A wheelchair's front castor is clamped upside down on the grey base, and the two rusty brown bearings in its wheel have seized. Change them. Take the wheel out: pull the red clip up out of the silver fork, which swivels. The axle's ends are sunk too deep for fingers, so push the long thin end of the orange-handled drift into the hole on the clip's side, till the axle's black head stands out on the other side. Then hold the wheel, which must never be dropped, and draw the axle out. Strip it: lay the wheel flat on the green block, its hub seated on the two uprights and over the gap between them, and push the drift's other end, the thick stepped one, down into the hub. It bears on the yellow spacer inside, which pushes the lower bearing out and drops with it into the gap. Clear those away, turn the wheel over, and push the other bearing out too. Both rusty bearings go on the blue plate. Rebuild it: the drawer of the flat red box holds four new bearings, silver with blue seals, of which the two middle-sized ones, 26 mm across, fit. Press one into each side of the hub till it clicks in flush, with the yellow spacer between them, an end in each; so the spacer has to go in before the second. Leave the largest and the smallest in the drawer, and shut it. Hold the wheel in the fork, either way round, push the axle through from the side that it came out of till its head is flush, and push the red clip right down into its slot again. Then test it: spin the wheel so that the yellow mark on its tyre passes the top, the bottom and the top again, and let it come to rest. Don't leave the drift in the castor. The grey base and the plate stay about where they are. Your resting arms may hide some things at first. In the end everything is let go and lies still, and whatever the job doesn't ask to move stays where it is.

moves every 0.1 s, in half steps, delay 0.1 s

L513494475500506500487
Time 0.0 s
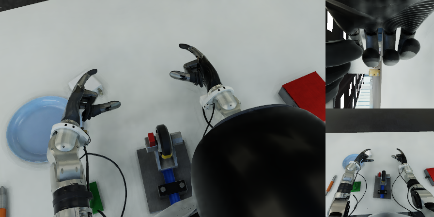C560 R509656373404484521482481404084e549639306 L470652352585521549450502586085e467643270

L527486447501514498487
L532478445502516499495
L536470446504516499488
L538472440502518499488
L533476443502516499500
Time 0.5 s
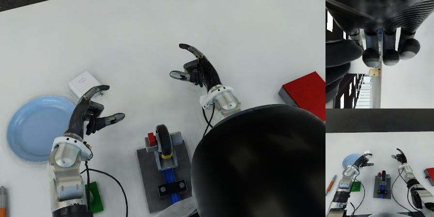C560 R509656373404484521482481404084e549639306 L475651341589521541457503590064e467645261

L535474443502516499488
L533476443502516499488
L530476444502516499495
L518482466502510499500
L514486471502508499488
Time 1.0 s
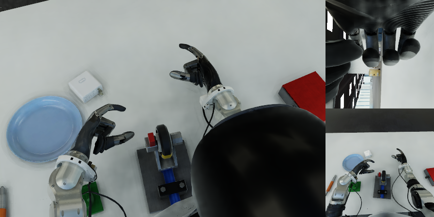C560 R509656373404484521482481404084e549639306 L482646329593520531468502595050e468645251

L514490473501506498488
L512490470501506498500
L511490474501506498500
L508494479
L507496481500504500500
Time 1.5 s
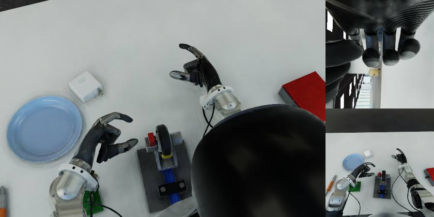C560 R509656373404484521482481404084e549639306 L486644323595518527473501596038e468644246

L507496483500504500500
L507496483
L507494483501504498500
L504496487
L500498492
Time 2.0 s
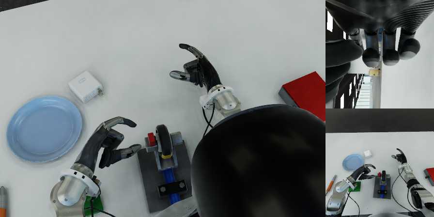C560 R509656373404484521482481404084e549639306 L487643320595518524475501597038e469644244

L500500494
L499500496
L499500496
L499500496
hold
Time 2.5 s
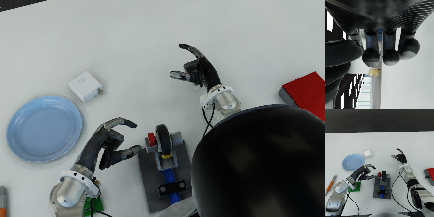C560 R509656373404484521482481404084e549639306 L487643319596518524476501597038e469644244

hold
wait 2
L514508502
L526514505
L531518507
L523514506
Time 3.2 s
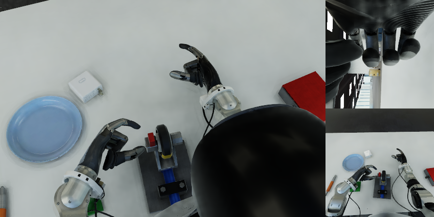C560 R509656373404484521482481404084e549639306 L490644320596517523476501597038e470644243

L517514505
L517512505
L515510504
L515510504
L515512504
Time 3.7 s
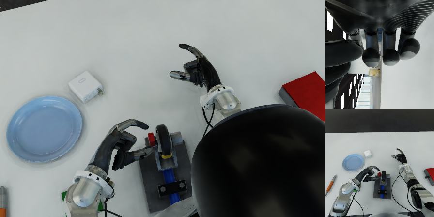C560 R509656373404484521482481404084e549639306 L493646320596517523476501597038e472645244

L517512505
L513508504
L508506502
L504504501499500502470
L501502502500500500470
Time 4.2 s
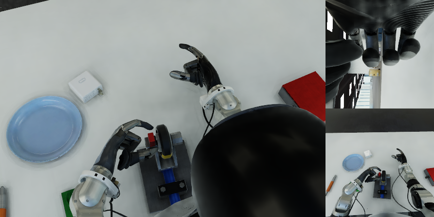C560 R509656373404484521482481404084e549639306 L495647321596518523476501597029e473645244

L502502501500500500484
L502502501500500500484
L502502501500500500484
hold
hold
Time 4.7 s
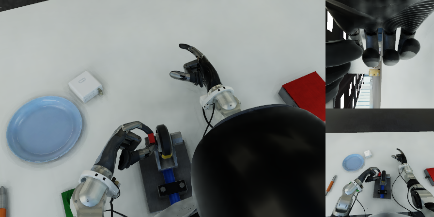C560 R509656373404484521482481404084e549639306 L495647321596518524476501597019e473645244

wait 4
L500488500
L500474500
L498462499
L496456499
L477468485502508523490
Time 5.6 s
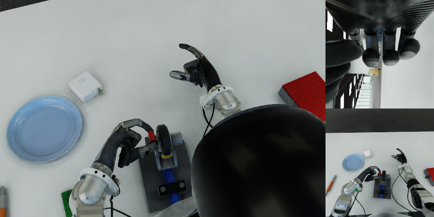C560 R509656373404484521482481404084e549639306 L495644321595519524476502597019e471645245

L459480474504514547490
L449488467506518562490
L448492469508518567490
L455510475510520567490
L462528481510520569490
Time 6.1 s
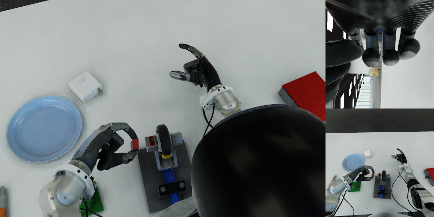C560 R509656373404484521482481404084e549639306 L487642315584553513489494599019e461638243

L472540488508520569490
L480544490505520570490
L483548493505520570490
L485548496507520571490
L487552496509520571490
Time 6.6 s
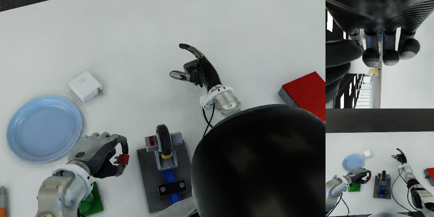C560 R509656373404484521482481404084e549639306 L482652312548588504509491599019e454633243

L488556497509520571490
L488558497507520571490
L486560498507520572490
L486556498504516559490
L486550498504512547490
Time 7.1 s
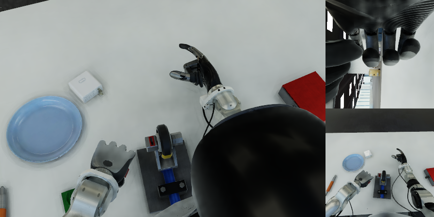C560 R509656373404484521482481404084e549639306 L481666310499600504529497596019e454633245

L490540499503508526490
L493534502504504514490
L495520503
L495508503
L495498503
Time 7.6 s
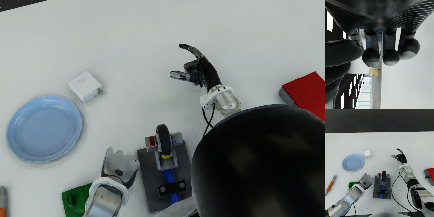C560 R509656373404484521482481404084e549639306 L480674310484599505534500594019e456635245

L495496503
L495496503
L495496503
L495496503
L498498501
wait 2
